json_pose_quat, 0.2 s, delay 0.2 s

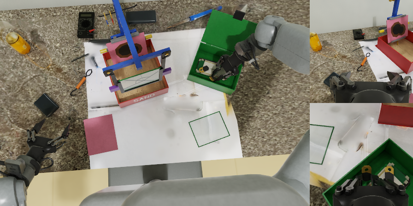R 466 -269 37, -20 43 -88, 91 42 0, 22. L 298 329 174, 79 -21 -58, -26 -97 1, 89. Camera 129 1 1044, 24 -2 -97, -7 -100 0
{"right": {"position": [0.466, -0.269, 0.037], "rotation": [0.204, -0.523, -0.817, -0.131], "gripper": 0.022}, "left": {"position": [0.298, 0.329, 0.174], "rotation": [0.064, 0.881, -0.113, 0.455], "gripper": 0.089}}

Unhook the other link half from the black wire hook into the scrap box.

{"right": {"position": [0.466, -0.267, 0.033], "rotation": [0.203, -0.521, -0.819, -0.130], "gripper": 0.035}}
